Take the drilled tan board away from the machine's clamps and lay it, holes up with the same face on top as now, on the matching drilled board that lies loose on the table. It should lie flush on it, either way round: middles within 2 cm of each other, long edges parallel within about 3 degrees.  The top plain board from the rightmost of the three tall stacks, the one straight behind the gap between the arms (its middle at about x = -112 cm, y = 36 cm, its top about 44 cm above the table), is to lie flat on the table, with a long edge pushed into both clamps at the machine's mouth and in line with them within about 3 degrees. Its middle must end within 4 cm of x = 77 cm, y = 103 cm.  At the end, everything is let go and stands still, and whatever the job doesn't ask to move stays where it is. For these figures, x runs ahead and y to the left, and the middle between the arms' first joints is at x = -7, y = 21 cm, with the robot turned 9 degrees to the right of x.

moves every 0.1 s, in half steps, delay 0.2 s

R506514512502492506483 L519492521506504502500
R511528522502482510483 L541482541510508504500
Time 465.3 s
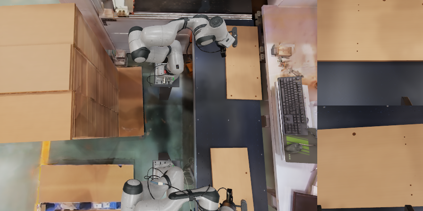C581 R618779142548588502499502400089e468731154 L620778393549587500498502400089e470730375

R517540535504474516485 L560474562516512504500
R515534528504478514495 L554476556514510504500
R521530535508476514486 L562480562514510506500
R525522541510474512486 L566480566516512508500
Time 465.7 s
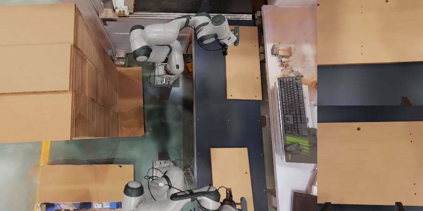C581 R619783145544590504505502400072e470729152 L624777397548587502494505400089e473727375

R529520549512470512488 L574478576518514509500
R525510537508476510500 L560482562516510506500
R529508541510474508489 L562486566516512508500
R531508547512472508489 L566488570516512508500
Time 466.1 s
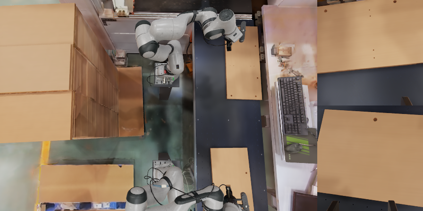C581 R620789151537592512516506402058e475724147 L631774405546589505489512401089e483718377

R532508555516470508488 L572488580518514509500
R529504543512476506500 L558490564514510506500
R531502547514476504490 L560494566514512506500
R532500553516474504490 L562498570516514508500
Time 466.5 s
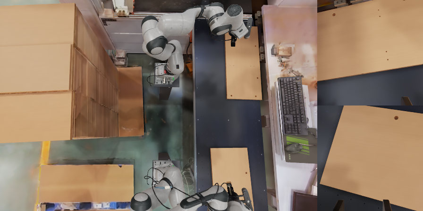C581 R623791158531593521528512405046e482719141 L639774413543590509483518403089e493712379

R536500563520472505490 L568498580516516508500
R533498547514478502500 L556498564514512508500
R536496551516478500491 L560504566512512508495
R538492557518476501491 L564508568512514510495
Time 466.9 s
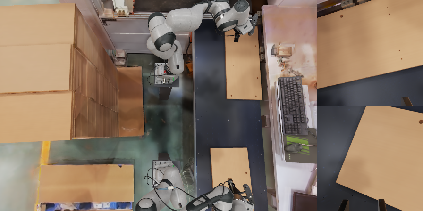C581 R625793166526591531538520410036e489716137 L646774422541591512477522405089e504707382

R542490569522474499493 L570512576514516510500
R536492551516480498500 L558508560512512508500
R540492555516480498492 L562514558510514510500
R542490563518478497492 L564518560508518512500
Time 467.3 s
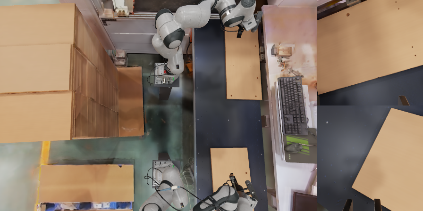C581 R629793174521588542547528416027e497713133 L652776432537592514471525408084e515704384

R548486573524476495491 L570524568508520514500
R540488555518482497500 L556518552506516510500
R544490557518482495491 L561524546502516512500
R548488563520482493491 L567528540498520514500
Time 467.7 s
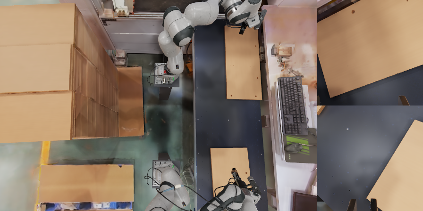C581 R632793184517584552555536424019e505711130 L659780441533593515463528411084e527703387

R554486576522478493493 L573534546496524516500
R544488555516484494500 L557526536498518514500
R550490558516484492492 L561532538498518514500
R556490564518484489492 L565536536498522514500
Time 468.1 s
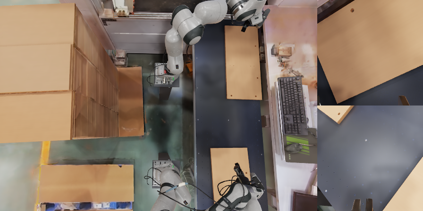C581 R637792194514577562562542434010e514709128 L667785448529595513454526415084e540703389

R562488576522482487493 L571540542496526516500
R552492558516486490500 L555530534496520512500
R556496558514488488500 L557534540498520512500
R562496562514488486500 L557538544500522512500
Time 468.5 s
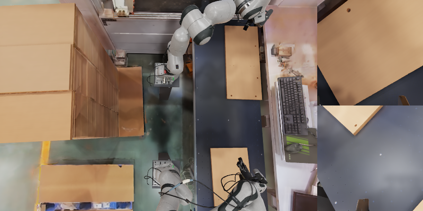C581 R641791202512571569567545442002e523707128 L673791452525596510446523419084e552705391

R570496572518486485498 L560544552502524512500
R558498554512488488498 L549532542500518510500
R560504554508490486498 L547538545504518510500
R562506558510488484498 L549540549506520510500
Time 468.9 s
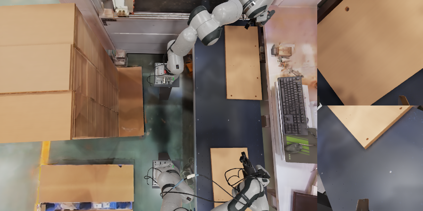C581 R648791213510563577573548451002e533706133 L681798459520598509436520426084e565711393

R566506568512486484498 L550546558506522510500
R555506550508488488498 L541534543504518508500
R559512548504490486498 L539540547506518508500
R563516550504490484498 L538544551508520508500
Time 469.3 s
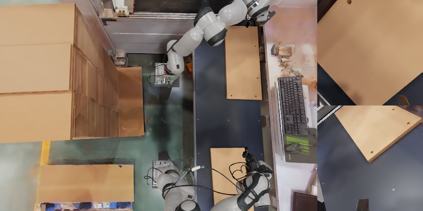C581 R655792222510557582578546458002e542705142 L686805467516598512429520433084e575717396

R566520558507488482498 L540550561510522508500
R555518544502490484498 L535538549508516506500
R559530542496490484498 L534542555510518508500
R559536546495488482498 L534544559512520508500
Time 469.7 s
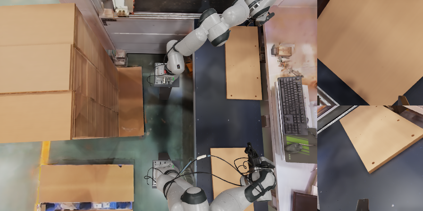C581 R661794229511552585582544463002e549705156 L690812474513598515423519440084e582723399

R565540550497486482498 L536552569516524508500
R553534536496490486498 L530540557514518506500
R555546530492488486498 L528546561516518508500
R555554530490486484498 L528548563518522511500
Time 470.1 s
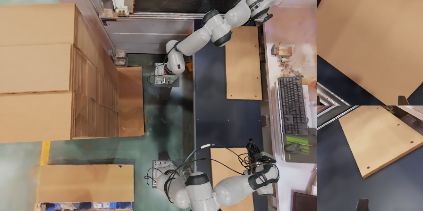C581 R667799236511552585586538466002e554708172 L693820481511598518417519447084e588730402

R561558534491484482498 L530556571520524511500
R549546528494488486498 L526542557516520508500
R549554526490486486498 L526548559516520508500
R547560521486484486498 L524552563516524510500
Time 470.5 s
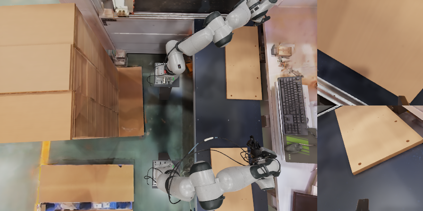C581 R673807240510555583590531469002e560713183 L695828489507597524412518456084e593737406

R551566522484482484498 L526558569520526513500
R541548517490486488498 L522544555514520508500
R540554513486484490498 L522550555516522508500
R538558509482482489498 L522556557516526510500
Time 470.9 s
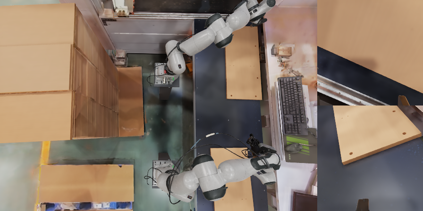C581 R677816243508561579593523472002e566719191 L696836497505595530407516465084e597745409

R540562507480480487498 L522562561518528513500
R536570499474478487498 L520572565520530515500
R534572493470476489498 L520578565520532515500
R532570489470478489498 L520574561520532515500
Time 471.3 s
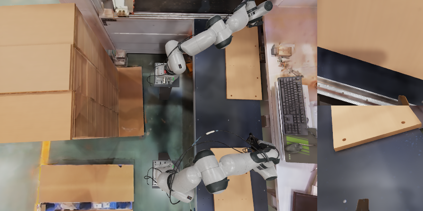C581 R681825244506567574596517477002e570725196 L697846504503593537404512477084e600754412

R534564485468478489498 L518576559520532515500
R533562483466478489498 L518576557520532517500
R531554481468480491498 L516570553518532517500
R531556477464478491498 L517544541514524510500
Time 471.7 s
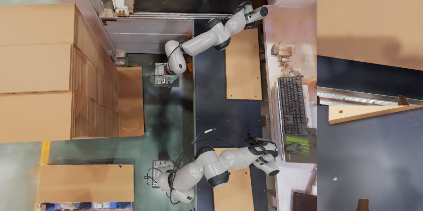C581 R683836242502577563598510485002e574732201 L697858511501590544401505491084e603765415

R531556473462478491498 L517520531510516504500
R529544479470482491498 L515498522508510502500
R529538479470484493498 L514486516506506502500
R527532479470484493498 L512486514506506502500
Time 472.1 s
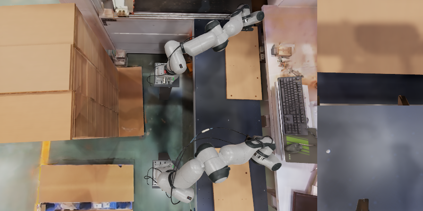C581 R684844238498587549600505494002e576737205 L698867515501588548400500500084e603774418

R527528479472486493498 L508490512504504502500
R525520483476490493498 L502496510
R522516485478492495498 L498500506
R520512485478492495498 L496502502
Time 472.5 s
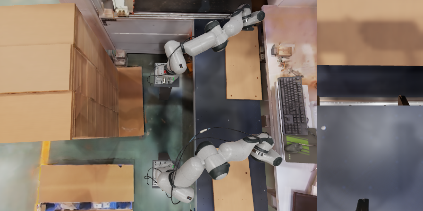C581 R686850235497593538600503502002e577741207 L700866516502587549400501503084e603775418

R520510485478492495498
R518510487478494495498
R518510487478494495498
R518508489482496495498
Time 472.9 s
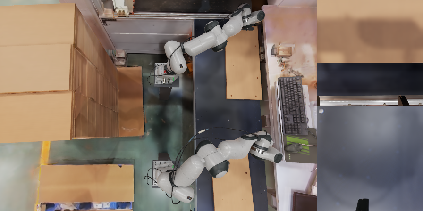C581 R687853233496596529600502507002e578744209 L699866517501587550400500503084e603777419

R516504492486498496498
R516500494490500496498
R514496496494500498498
R514494498494502498498
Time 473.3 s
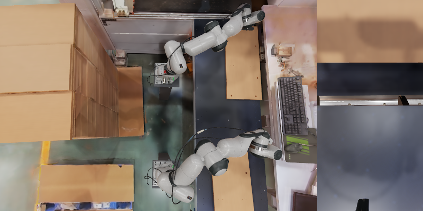C581 R687855232497597523600501510002e578746210 L699866517501587550400500503084e603777419

R514492498
R512492498
R510494500
R506498500
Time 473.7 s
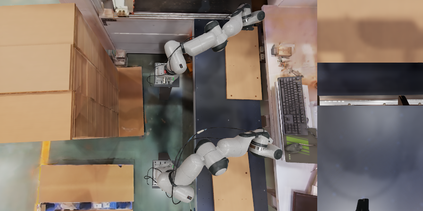C581 R688854231497598521600501510002e578747211 L699866517501587550400500503084e603777419

hold
hold
hold
hold
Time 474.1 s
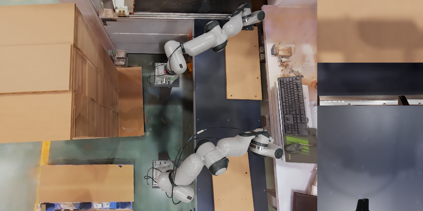C581 R689854231498598520600500509002e578747211 L699866517501587550400500503084e603777419

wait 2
L500504498
L498510498
L498512498
L498518500
L500520500
L502520502
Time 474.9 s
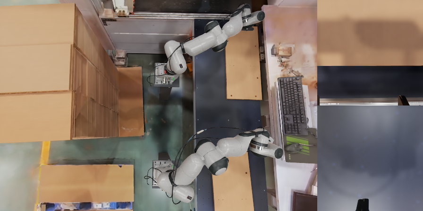C581 R689854231498598520600500509002e578747211 L699867516501587549400500503084e603777419

L502522502
L504524504
L506522504
L508522506
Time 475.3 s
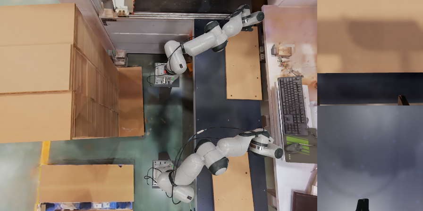C581 R689854231498598520600500509002e578747211 L699869516500587549400499503084e603777419

L510522506
L510520508
L512520508504500494500
L514522508504500494500
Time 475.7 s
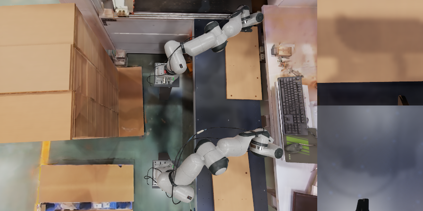C581 R689854231498598520600500509002e578747211 L698871515499588548400498503084e603778419

L516520510504500494500
L516522510504500494500
L518522511504500492500
L516520510504500492500
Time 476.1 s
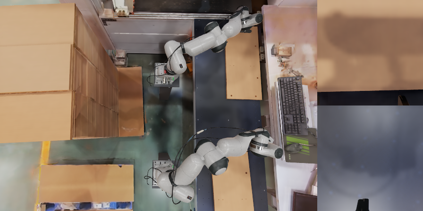C581 R689854231498598520600500509002e578747211 L697873515499588548400497503084e603779419

L516522512504500492500
L518522513504498492500
L518520513504498492500
L518522515504498492500
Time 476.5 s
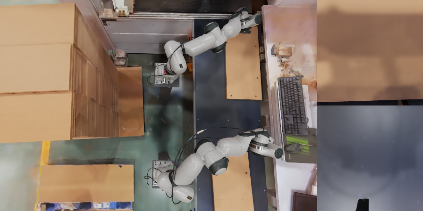C581 R689854231498598520600500509002e578747211 L697876514499588548400497504084e603781419

L500500500500500500500
L500500500
hold
hold
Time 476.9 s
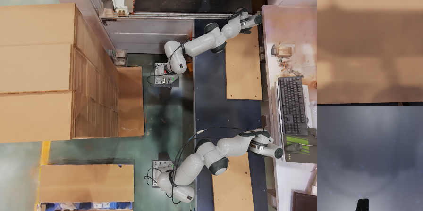C581 R689854231498598520600500509002e578747211 L698876514500588548400497504084e603782419

L504494496502498498500
L508486492504498494500
L507486482504498494500
L505488476502498494500
L503496472
L503504470498498498500
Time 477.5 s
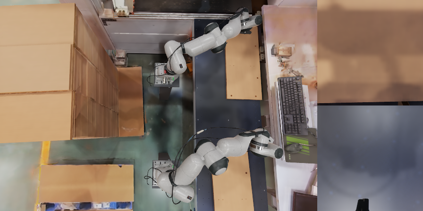C581 R689854231498598520600500509002e578747211 L699875514500587549400498504084e604781418

L505510468
L507516464496498498500
L503520452494498498500
L502522438494498500500
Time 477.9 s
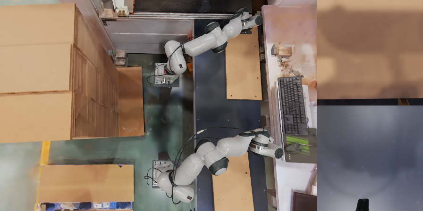C581 R689854231498598520600500509002e578747211 L699874513500587549400499503084e604778417

L496524422492498500500
L493528408492498500500
L487530400492498500500
L481534399494498500500
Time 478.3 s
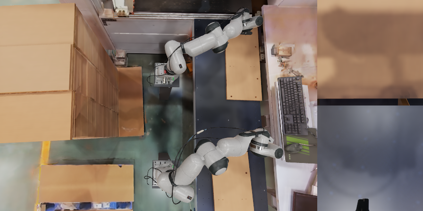C581 R689854231498598520600500509002e578747211 L699873510500587549400499502084e604776416

L475538393494498500500e512436442
L470542379494496500500e512426432
L466540369492496502500
L464544373492494502500
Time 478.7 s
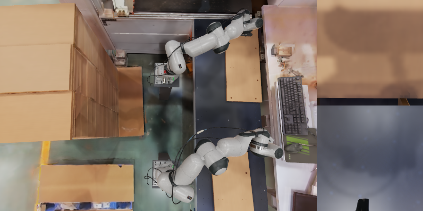C581 R689854231498598520600500509002e578747211 L699873505501587550400500502084e605772412

L461542387492494500500
L461540401492494500500
L461536411494494500500
L463530413494494498500
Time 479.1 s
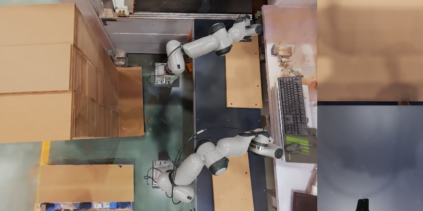C581 R689854231498598520600500509002e578747211 L697875492499587549400499501085e606764405

L459532403494494498500e498454448
L455532389494494498500
L457534385494494500500
L461534389494494500500
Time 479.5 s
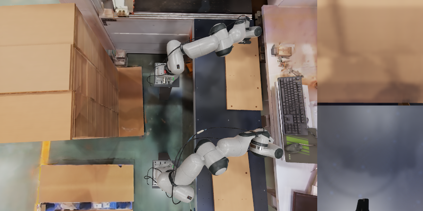C581 R689854231498598520600500509002e578747211 L695875487499587549400499500085e606760401

L465530399494494498500
L467530411496494498500
L467532417496494498500
L469532417496494496500e495476460
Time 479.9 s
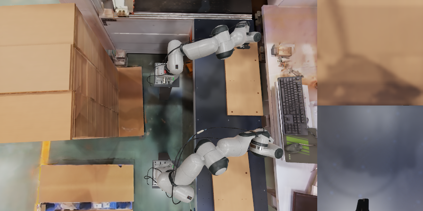C581 R689854231498598520600500509002e578747211 L691876475498587548400498499085e606755394

L465532407496494496500
L467532399494494496500
L469534399494494498500
L471536403494494498500
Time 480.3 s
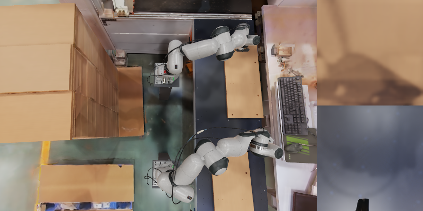C581 R689854231498598520600500509002e578747211 L689876469497587549400498498085e606752390

L469536401494494496500e493482456
L465538389494494496500
L467540385494494496500
L469540391494494498500
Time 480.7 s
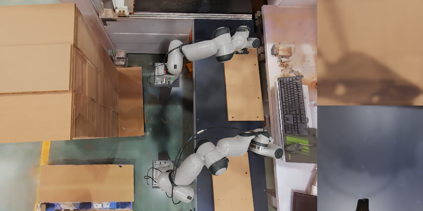C581 R689854231498598520600500509002e578747211 L687876463497587549400498497085e605750386

L469536397494494498500
L467536399494492498500e491484458
L463536387494492498500
L466532383494492498500
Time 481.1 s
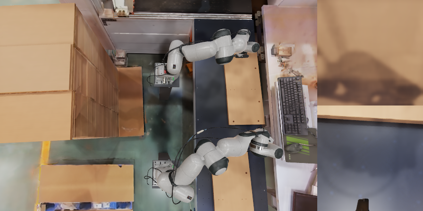C581 R689854231498598520600501509002e578747211 L686876454497587550400499496085e604747382

L464530383492492496500e485478452
L462528379492492498500
L464528375492490496500e484476449
L464528371492492496500
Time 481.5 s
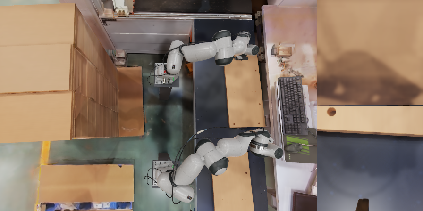C581 R689854231498598520600501509002e578747211 L685876449496587550400498496085e603746379

L466526377492490496500e483478451
L466526375492492496500
L469528395492492496500
L474528425494494498500
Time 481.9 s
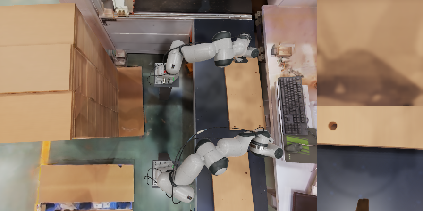C581 R689854231498598520600501509002e578747211 L683876442496587550400499494085e602744375

L478528449494494498500
L479526455494494498500
L481524455494494498500
L481524455494494498500
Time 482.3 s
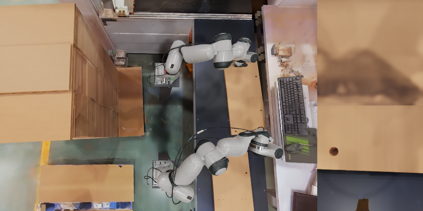C581 R689854231498598520600500509002e578747211 L682876433496587549400500494085e600742371

L483524457494494498500
L485524460494494498500
L485522462494494498500
L500500500500500500500
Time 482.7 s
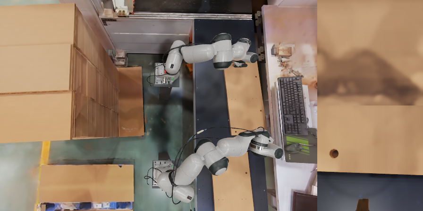C581 R689854231498598520600500509002e578747211 L681876432496587549400500493085e600741371

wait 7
R506528504 L512496508490500500500
R512558510500504500498 L526490517478500499500
R516560508 L525490519476500497500
R520568507500506498498 L541488519466498495500
R524570507500506498498 L554488516458496495500
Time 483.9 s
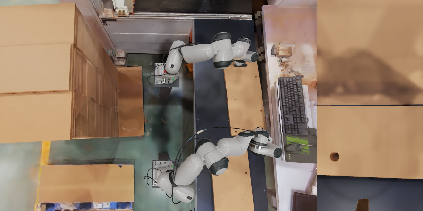C581 R688857233497598521600501509002e578748211 L682876432496589546400498495085e600741373

R526570509498506498498 L568486510452496495500
R526570511 L576484510448496492500
R528562509 L578484510446496492500
R530556507 L580488510446498492500
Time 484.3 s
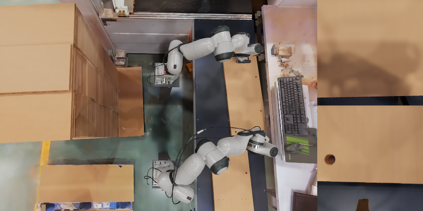C581 R688865234497598521600501508002e580751211 L687876433496596527400498495085e600741385

R530542505 L564496514462498493500
R530530503 L564506514466496493500
R528520503 L560512510468496495500
R528516503 L558512508470496495500
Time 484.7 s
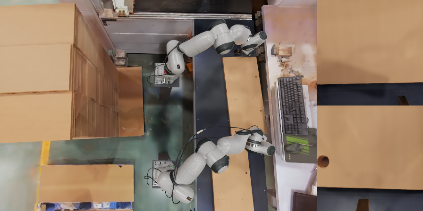C581 R688870234497598520600501508002e582754212 L694873432498600504400498496085e600743397

R524516503 L556510514472494495500
R516512502 L551510518476494495500
R508508504 L547510517478494493500
R502502504 L543508517482494493500
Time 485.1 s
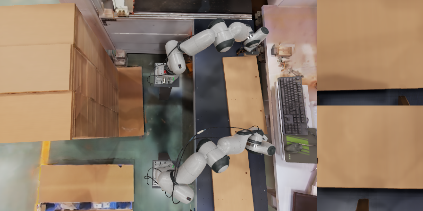C581 R690872234498598520600501507002e583757212 L699873430498599490400498497085e601748403

R500496504 L538512513486494496500
R498494500 L532514511488494496500
R496494498 L528514511490494496500
R496496496 L524510513492494496500
